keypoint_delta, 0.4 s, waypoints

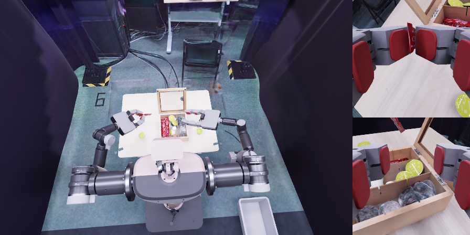R 67 1288 689, -88 35 31, 33 -1 94, 67. L -255 1271 694, 48 60 64, 54 37 -75, 6. Camera 1466, 0 88 47, 100 0 0

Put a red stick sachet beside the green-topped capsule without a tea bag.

R501489538495490519518503519 L422574487517457523512471512
